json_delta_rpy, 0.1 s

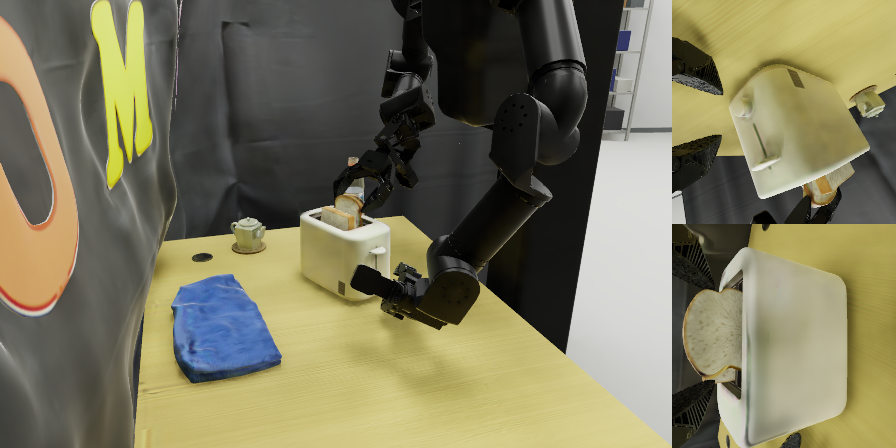R 254 -60 177, 71 28 -65, -38 92 -2, 95. L 189 103 55, -14 -94 -31, -48 -21 85, 47. Camera 613 1130 618, -26 -90 -36, -96 28 0

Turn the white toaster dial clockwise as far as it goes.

{"right": {"position": {"x": -3.0, "y": -1.7, "z": 6.7}}, "left": {"grip": 0.51}}
